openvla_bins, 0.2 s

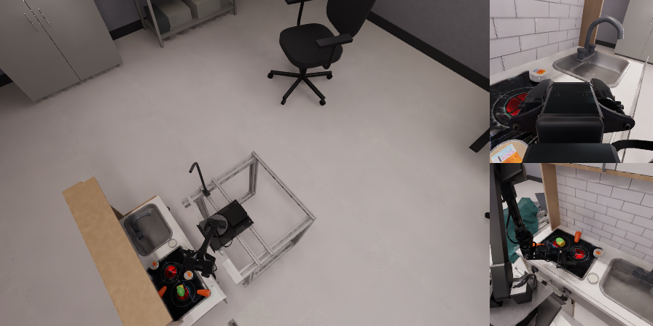R -307 447 1241, -93 -21 31, 32 -87 37, 55. Camera 1350, 0 -49 -87

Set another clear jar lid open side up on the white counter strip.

145 151 113 115 143 131 255
